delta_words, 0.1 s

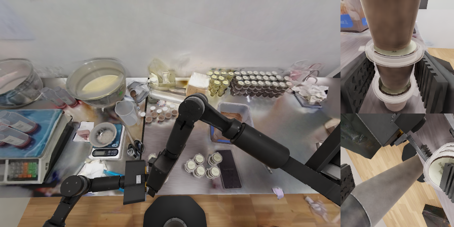R -35 486 26, -30 82 -48, 43 57 70, 79. L -31 576 47, 98 17 11, 12 0 -99, 36. Camera 631, 1 85 52, 100 -1 0

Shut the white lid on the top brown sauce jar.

R left 1 up 2 tipaway 0 open 1 L right 0 tipaway 0 open 27
